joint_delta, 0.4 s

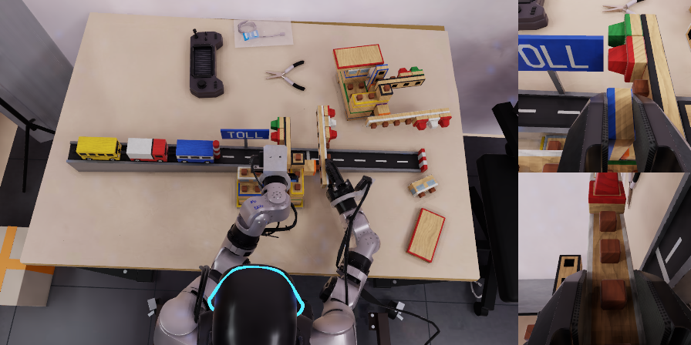R joints -36 -13 -35 29 86 52 3, 409 -158 80, 91 41 0, -1 1 -100, 31. L joints -66 -16 -5 6 -35 65 66, 401 -21 153, 87 5 -49, 5 -100 0, 16. Camera 49 -6 985, 34 2 -94, 6 -100 0

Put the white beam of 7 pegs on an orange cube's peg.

R499520503489499490493469 L500501500500500500499484
